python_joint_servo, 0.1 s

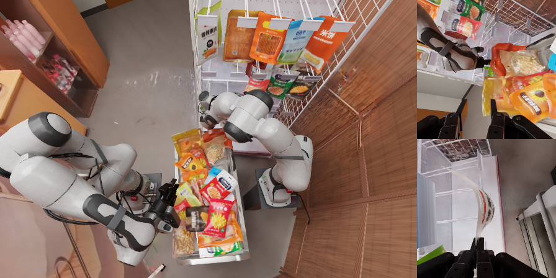R joints 69 43 -30 -119 4 148 143, 464 -122 75, 10 -34 -94, -97 19 -17, 3. L joints -120 -25 -36 -166 39 96 -75, -44 151 360, 84 -41 -35, -45 -17 -88, 35. Camera -244 9 1275, 42 -3 -91, -5 -100 1
right.servo_j([1.206, 0.751, -0.530, -2.076, 0.067, 2.583, 2.492])
right.gripper.move(0.003)
left.servo_j([-2.088, -0.443, -0.629, -2.895, 0.686, 1.674, -1.310])
left.gripper.move(0.035)

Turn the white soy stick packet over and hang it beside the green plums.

right.servo_j([1.227, 0.772, -0.556, -2.073, 0.043, 2.645, 2.520])
right.gripper.move(0.000)
left.gripper.move(0.034)
